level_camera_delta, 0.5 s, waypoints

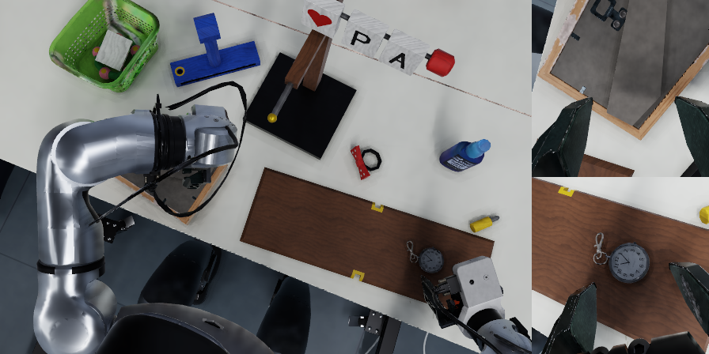R 275 786 0, -19 77 61, 95 -1 30, 60. L -118 764 171, -26 97 -4, -5 2 100, 59. Camera 833, 0 98 19, 100 0 0

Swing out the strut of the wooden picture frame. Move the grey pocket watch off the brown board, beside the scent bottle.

R499500500500500500501 L500498505502501501499
